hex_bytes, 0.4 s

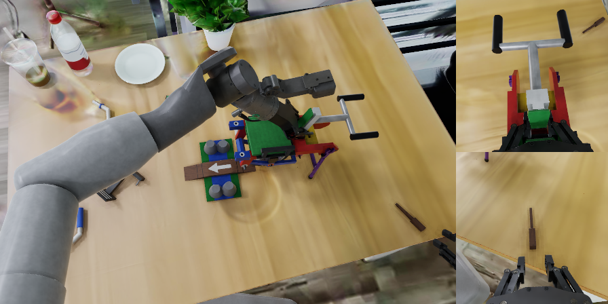R 505 842 172, -54 50 68, 78 -1 63, 28. L 166 701 395, 63 77 10, 15 1 -99, 20. Camera 878, 0 90 43, 100 0 0

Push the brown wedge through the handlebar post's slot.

8077F49EB80680780199C800800800800800800FFF
